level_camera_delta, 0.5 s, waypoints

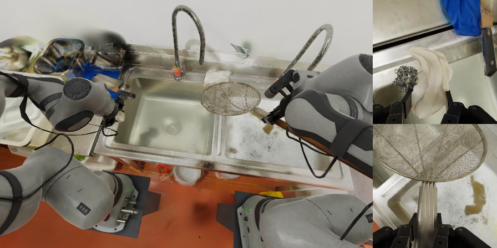R 315 603 297, -16 97 17, 77 1 64, 31. L -324 732 370, -6 96 26, 45 -21 87, 50. Camera 1023, 0 91 41, 100 0 0

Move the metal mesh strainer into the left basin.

R330508540502488501469 L346512470500501500490
